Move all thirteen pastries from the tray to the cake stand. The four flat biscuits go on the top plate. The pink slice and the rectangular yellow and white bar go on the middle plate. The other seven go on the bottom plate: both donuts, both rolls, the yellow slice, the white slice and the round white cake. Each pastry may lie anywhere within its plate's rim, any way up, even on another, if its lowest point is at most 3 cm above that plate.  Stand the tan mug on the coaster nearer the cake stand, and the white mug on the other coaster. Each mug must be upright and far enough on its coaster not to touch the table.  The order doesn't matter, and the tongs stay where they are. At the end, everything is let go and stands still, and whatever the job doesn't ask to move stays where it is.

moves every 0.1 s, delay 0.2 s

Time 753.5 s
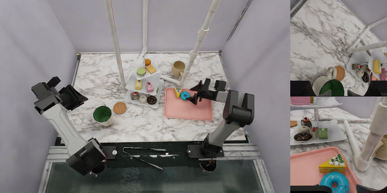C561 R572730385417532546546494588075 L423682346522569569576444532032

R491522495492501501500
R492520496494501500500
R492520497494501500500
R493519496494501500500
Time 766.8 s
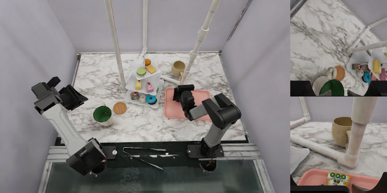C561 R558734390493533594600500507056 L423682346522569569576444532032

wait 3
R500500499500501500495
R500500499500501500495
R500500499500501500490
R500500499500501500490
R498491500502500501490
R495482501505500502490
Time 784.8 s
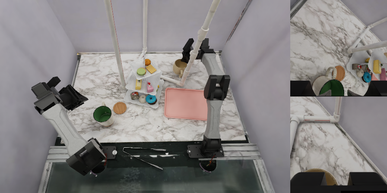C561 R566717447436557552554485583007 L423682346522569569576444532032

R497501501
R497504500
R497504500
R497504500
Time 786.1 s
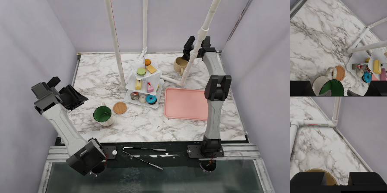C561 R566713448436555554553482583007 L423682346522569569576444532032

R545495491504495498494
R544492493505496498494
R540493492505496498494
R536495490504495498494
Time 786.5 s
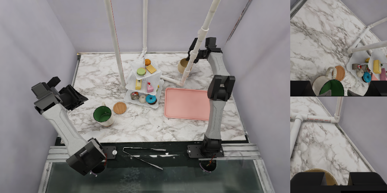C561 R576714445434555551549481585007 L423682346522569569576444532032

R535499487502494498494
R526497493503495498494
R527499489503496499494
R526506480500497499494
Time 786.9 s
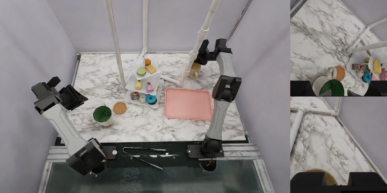C561 R588713440434556549546479586007 L423682346522569569576444532032

R528509470496497500494
R523505473496498500494
R513496469498499500494
R501492462499499501494
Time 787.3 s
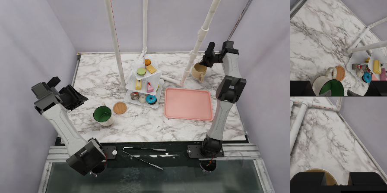C561 R597715435433558547544480587007 L423682346522569569576444532032

R495492458497499501494
R486492461497500502494
R480496462496500502494
R475500459493501502494
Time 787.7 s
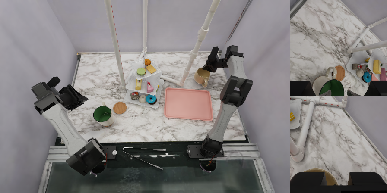C561 R599714424433559545544482588007 L423682346522569569576444532032

R480503467493502502494
R477503468494502502494
R475504464494502501494
R472505456492503501494
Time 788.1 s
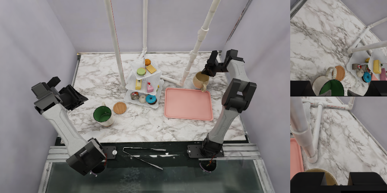C561 R594712414433559545545483588007 L423682346522569569576444532032

R479505468493502501494
R479505470493503501494
R478508468493503501494
R472510459491503501494
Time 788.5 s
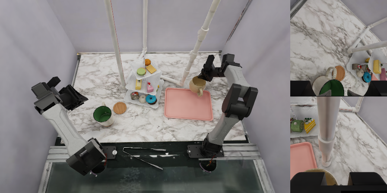C561 R587711405433559545545484588007 L423682346522569569576444532032

R478508469492503501494
R478507470493503501494
R477509469494504500494
R471512461492504500494
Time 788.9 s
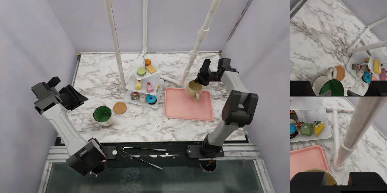C561 R579710396432559544546486588007 L423682346522569569576444532032

R466512460491504501494
R467512461491505501494
R469513463491506500494
R470514464491506500494
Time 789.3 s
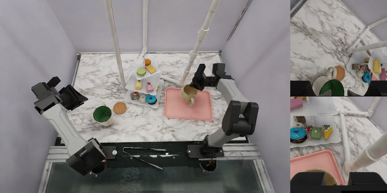C561 R570710387433559545546485588007 L423682346522569569576444532032

R470515465492507500494
R471516466492507499494
R471517467491507499494
R472517469492508499494
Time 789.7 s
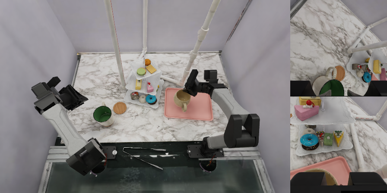C561 R558709377432558545546485588007 L423682346522569569576444532032

R474518471493509498494
R473518471493509498494
R473518473494509497494
R474517476494509497494
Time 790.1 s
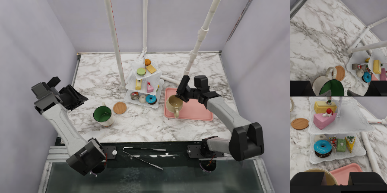C561 R545710368432557545546486587007 L423682346522569569576444532032

R475521479494510496494
R474523481494510496494
R474526482494510495494
R487526488494510494494
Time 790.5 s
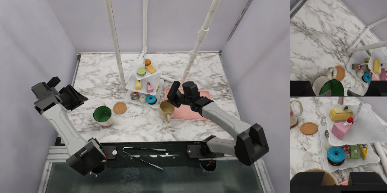C561 R532710361432557546546486587007 L423682346522569569576444532032

R486525493495510494494
R480521496497510495494
R469517495498508496494
R477512498498508497494
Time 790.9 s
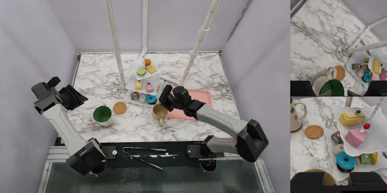C561 R523712356434558547548486586007 L423682346522569569576444532032

R473504506500508498494
R467499512503508500494
R458498512503507500494
R469502508501507499494
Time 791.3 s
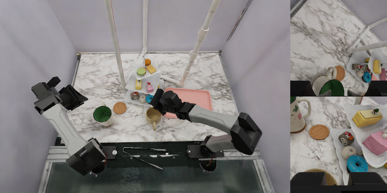C561 R513716353435560546549486586007 L423682346522569569576444532032

R470504510501507499494
R467505514502507499494
R459504516502507500494
R468504513501506500494
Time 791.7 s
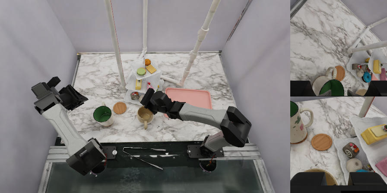C561 R501715354435559548550485586007 L423682346522569569576444532032

R468504513501506500494
R465506514501505499494
R458507515501504499494
R469508510500504498494
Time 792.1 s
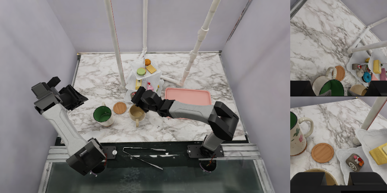C561 R489714358435558550551484585007 L423682346522569569576444532032

R471510511500505498494
R468512513500505498494
R460513516500505498494
R473513511499505497494
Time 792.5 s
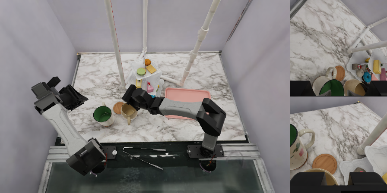C561 R478714361434556550551484585007 L423682346522569569576444532032

R474517510499505497494
R473521512500505497494
R474521512500505498494
R489528510500504497494
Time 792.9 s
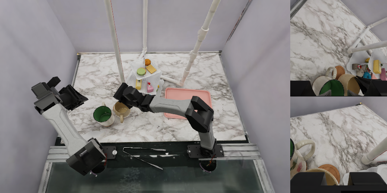C561 R467716364435557550551484584007 L423682346522569569576444532032

R501530510500504497494
R503528511500503498494
R503513510500504500494
R504501509501505500494
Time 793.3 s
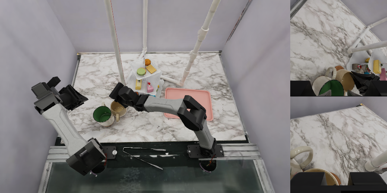C561 R462719367435555551552483584007 L423682346522569569576444532032

R505502507500504500494
R505502507500504500494
R504502507500504500494
R505502507500504500494
R505502507500504500494
R505502507500504500494
R504502506500504500494
R503502504500503500494
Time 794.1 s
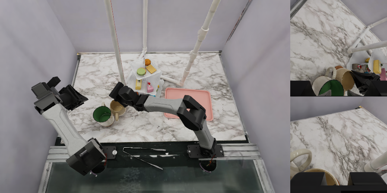C561 R461718368434554552553484583007 L423682346522569569576444532032

R502502502
R501502501
R501503501
R501503500
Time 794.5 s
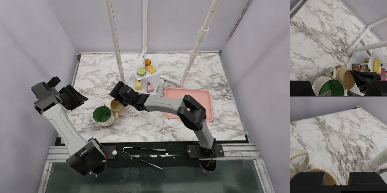C561 R462718369435554554555484582007 L423682346522569569576444532032

R501503500
R500503500
R500503499
R500503499
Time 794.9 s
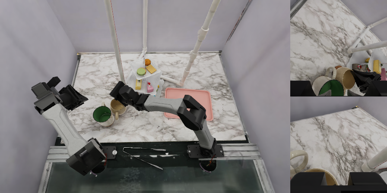C561 R462718370435554554555484582007 L423682346522569569576444532032

R500503500
R500503499
R496493504501499501494
R492484508503498503494
R492487508503498502494
R493490507503498502494
R497501504501499500524
R502512500499500498524
R497492499501499501521
R494473497503498504500
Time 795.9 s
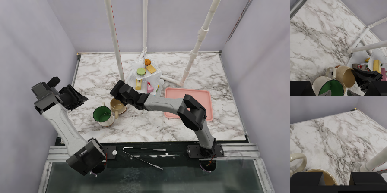C561 R462716371435552555556484581021 L423682346522569569576444532032

R494459494503499505500
R495446491503499506500
R507448482501504505500
R517458472498507502500
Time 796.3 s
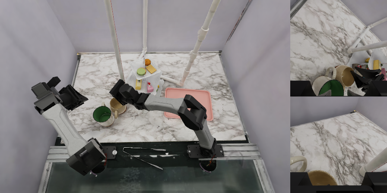C561 R461713371434550556557484581031 L423682346522569569576444532032

R514477475497506500500
R522493475495509499500
R533506476492512497500
R540510474491514497500
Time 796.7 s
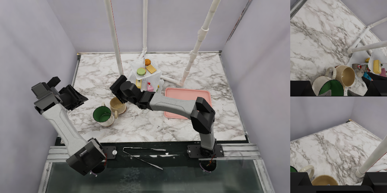C561 R464697366434545560562488577031 L423682346522569569576444532032

R541503475492515500500
R543500475493516501500
R544502476493517501500
R544505476493516500500
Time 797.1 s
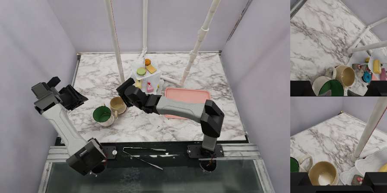C561 R475698360443551565573494569031 L423682346522569569576444532032

R544508477494515499500
R541509478494514499500
R532508483496511499500
R526512486496509498500
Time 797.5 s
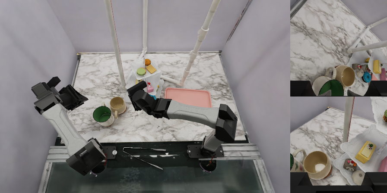C561 R489697353453554570583500556031 L423682346522569569576444532032

R524516488497507496500
R523519488496506494500
R521518489497505494500
R518515490498504495500
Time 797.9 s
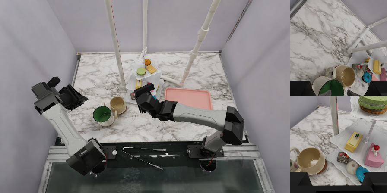C561 R496698351460556573588503547031 L423682346522569569576444532032

R516513490498503495500
R516512490498502495500
R515512490498502495500
R515513490498502495500
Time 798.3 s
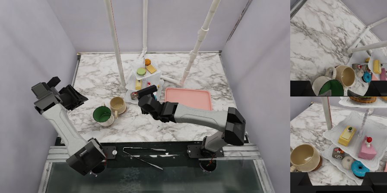C561 R500700350465557574591502541031 L423682346522569569576444532032

R513512490498501495500
R511512491498500495500
R509510492498499495500
R509509492499499495500
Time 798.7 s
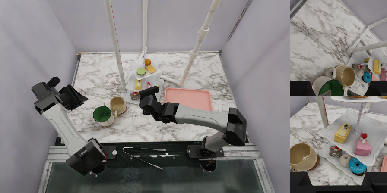C561 R502701349467558575592503538031 L423682346522569569576444532032

R508509492499498495500
R508509492499498495500
R506507494499498496500
R504504496499499497500
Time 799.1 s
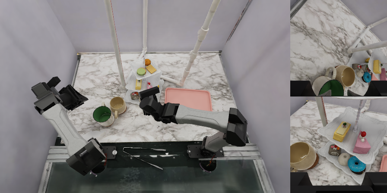C561 R503702348468559574592502538031 L423682346522569569576444532032

R502502498
hold
hold
hold
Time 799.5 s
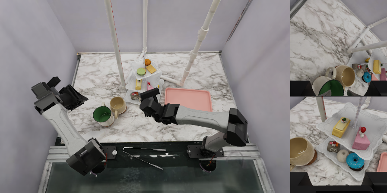C561 R504703347469561573592500539031 L423682346522569569576444532032

hold
hold
hold
hold
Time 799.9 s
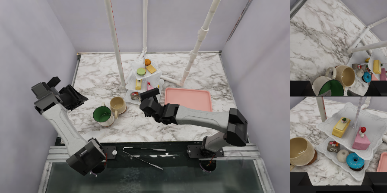C561 R504703347469561573592500539031 L423682346522569569576444532032

hold
hold
hold
hold
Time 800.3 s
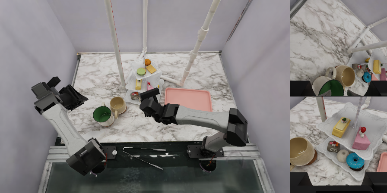C561 R504703347469561573592500539031 L423682346522569569576444532032

hold
hold
hold
hold
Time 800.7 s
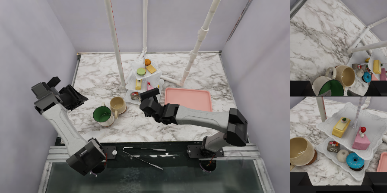C561 R504703347469561573592500539031 L423682346522569569576444532032

done
